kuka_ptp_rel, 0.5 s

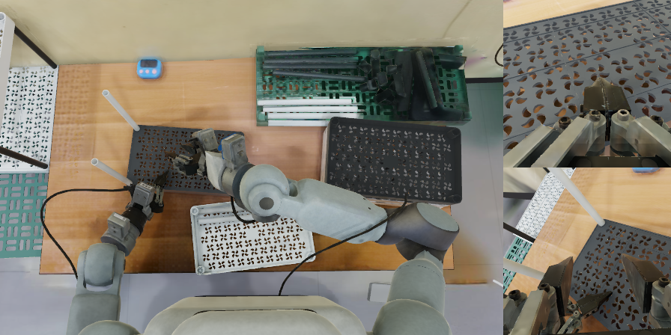R joints -25 65 -36 117 97 -26 48, 406 182 171, 43 69 -58, 50 -72 -49, 45. L joints 102 -69 -42 -117 -11 14 26, 379 227 38, 80 -37 -47, -42 -91 -1, 0. Camera 154 3 1104, 22 0 -98, -1 -100 0

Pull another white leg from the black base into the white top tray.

R: PTP_REL {A1 21.48, A2 12.25, A3 -12.51, A4 -17.40, A5 -9.47, A6 -10.60, A7 -10.98}
R: GRIP(46.4)
